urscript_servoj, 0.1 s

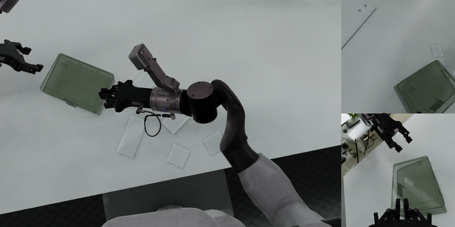R joints 3 10 -24 -102 27 45 27, 395 83 114, 36 86 -35, 71 -50 -50, 6. L joints -76 43 86 -51 -36 31 -74, 523 248 115, -1 -52 -85, -87 -42 27, 59. Camera 144 -29 1109, 17 -4 -99, -21 -98 0
servoj([0.0485, 0.1727, -0.4252, -1.7827, 0.4764, 0.7789, 0.4716]) # right
rq_move(232) # right
servoj([-1.3211, 0.7541, 1.5006, -0.8906, -0.6242, 0.5435, -1.2913]) # left
rq_move(43) # left

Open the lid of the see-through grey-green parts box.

servoj([0.0387, 0.1896, -0.4433, -1.7916, 0.4488, 0.7500, 0.4718]) # right
rq_move(229) # right
servoj([-1.2858, 0.8023, 1.4764, -0.9380, -0.6584, 0.4929, -1.2400]) # left
rq_move(37) # left
